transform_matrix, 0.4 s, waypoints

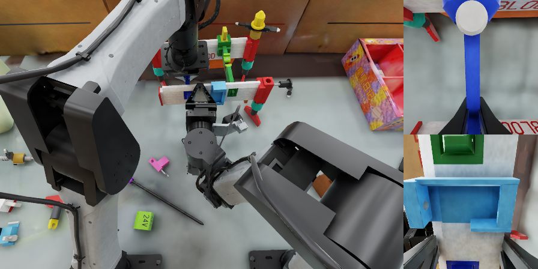R 383 2 143, 100 -2 0, 0 3 -100, 62. L 441 35 153, 22 1 -98, 7 -100 0, 10. Camera 80 6 553, 43 -1 -90, -3 -100 0
right matrix: -0.016 0.001 1.000 0.383 -0.999 0.033 -0.016 0.002 -0.033 -0.999 0.000 0.143; gripper: 0.062
left matrix: 0.973 0.071 0.220 0.441 0.070 -0.997 0.013 0.035 0.221 0.003 -0.975 0.153; gripper: 0.010

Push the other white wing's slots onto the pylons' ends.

right matrix: -0.011 0.001 1.000 0.383 -0.999 0.040 -0.011 0.002 -0.040 -0.999 0.001 0.145; gripper: 0.021
left matrix: 0.974 0.073 0.215 0.440 0.071 -0.997 0.014 0.035 0.215 0.002 -0.977 0.153; gripper: 0.000
